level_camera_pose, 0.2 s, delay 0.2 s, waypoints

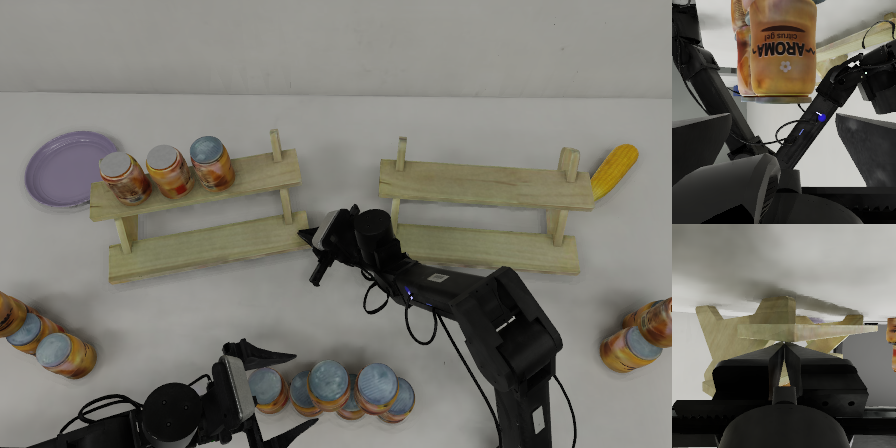R -73 839 421, -82 36 45, -47 2 -88, 0. L -59 698 113, 87 35 33, -35 -1 93, 85. Camera 892, -1 88 47, 100 1 0
R482710355418536545453502412000 L485674278587535533465499593085

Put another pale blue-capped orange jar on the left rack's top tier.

R483712355420540544452500412000 L494684281588535533465500594086
